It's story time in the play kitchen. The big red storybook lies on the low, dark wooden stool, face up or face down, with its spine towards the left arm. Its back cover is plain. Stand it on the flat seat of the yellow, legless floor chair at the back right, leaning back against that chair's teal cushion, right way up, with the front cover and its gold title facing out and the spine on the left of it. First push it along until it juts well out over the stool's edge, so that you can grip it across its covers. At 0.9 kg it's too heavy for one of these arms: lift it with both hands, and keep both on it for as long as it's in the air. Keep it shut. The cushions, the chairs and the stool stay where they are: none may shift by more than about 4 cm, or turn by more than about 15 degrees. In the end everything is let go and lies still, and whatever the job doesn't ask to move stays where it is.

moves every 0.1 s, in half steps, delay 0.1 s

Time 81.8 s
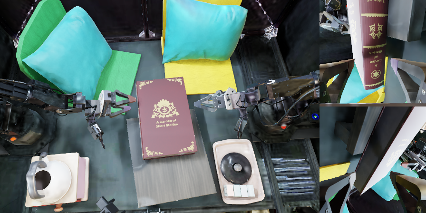C567 R537663324415553506549575544060 L483666321592537510537407504059

R487520521475508510500 L510506505
R483520511471502510500 L510506505
R485520511473502510500 L508506503
R484520503473498508500 L508506505
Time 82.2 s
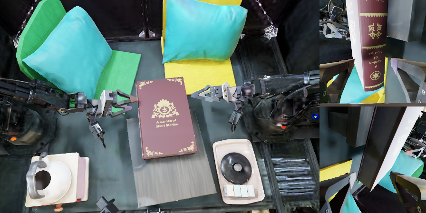C567 R536666330412547506546583531060 L484667321592537510537407504059

R480518495472496506500 L508506505
R480516495472496506500 L508506505500502500500
R484512493478496505500 L508504503
R481506489478494507500 L508504505
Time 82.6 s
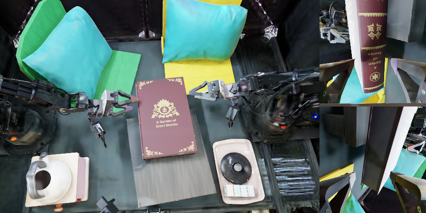C567 R534669331411545499544588520060 L485667321593537509537407504059

R477506486476492506500 L508506503
R475502486473492508500 L508506505
R477502488475492508500 L508504503
R481498489484494507500 L506504502
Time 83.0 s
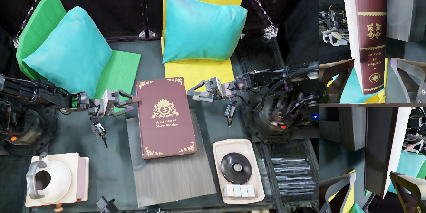C567 R532671331410542492541590511060 L485668322593537509537407504059

R485494489492496505500 L504502502
R489494487496496504500 L504502502
R489496489 L504502502
R489494489 L502502502
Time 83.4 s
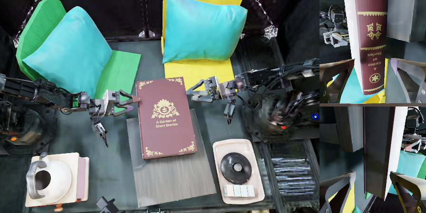C567 R532671331409540490540591508060 L486668322593537509537407504059

R489496487
R493496489
R494496494
R496500496
